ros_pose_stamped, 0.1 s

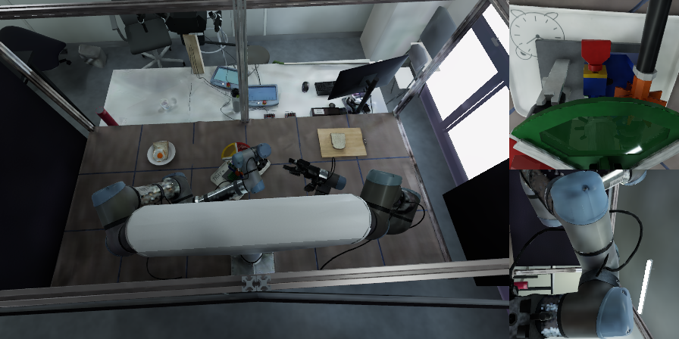R 378 -203 471, 34 92 21, -8 -19 98, 87. L 531 26 261, 32 39 -86, -78 63 0, 16. Camera -192 -6 1651, 42 -3 -91, -7 -100 0
right_pose: {position: {x: 0.3777, y: -0.2035, z: 0.4713}, orientation: {x: 0.107, y: 0.621, z: 0.764, w: 0.139}}
right_gripper: {position: 0.0870}
left_pose: {position: {x: 0.5312, y: 0.0260, z: 0.2607}, orientation: {x: -0.415, y: 0.871, z: 0.111, w: 0.240}}
left_gripper: {position: 0.0162}

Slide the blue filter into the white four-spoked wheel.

right_pose: {position: {x: 0.3779, y: -0.2034, z: 0.4713}, orientation: {x: 0.106, y: 0.621, z: 0.764, w: 0.139}}
right_gripper: {position: 0.0876}
left_pose: {position: {x: 0.5302, y: 0.0248, z: 0.2635}, orientation: {x: -0.415, y: 0.870, z: 0.110, w: 0.241}}
left_gripper: {position: 0.0235}
